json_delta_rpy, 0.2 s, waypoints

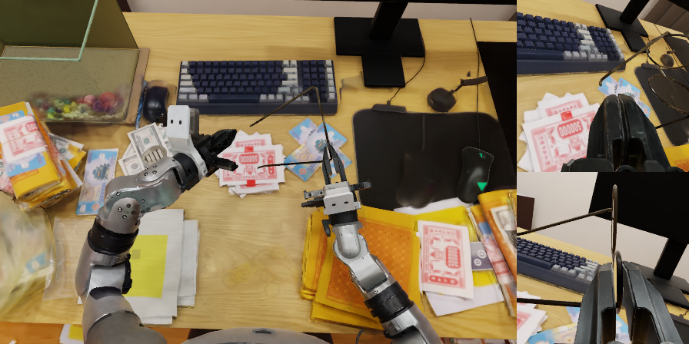R 355 -120 143, 96 20 19, 14 -95 28, 6. L 369 60 176, 75 -56 -36, -37 -80 47, 0. Camera 80 0 701, 38 1 -92, 4 -100 0

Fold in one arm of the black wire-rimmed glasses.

{"right": {"position": {"x": 0.9, "y": 1.8, "z": 1.2}, "rotation": {"roll": 0.0, "pitch": -0.3, "yaw": 0.4}, "grip": 0.00}, "left": {"position": {"x": 1.8, "y": -4.2, "z": 0.6}, "rotation": {"roll": 0.6, "pitch": -0.5, "yaw": -0.1}}}
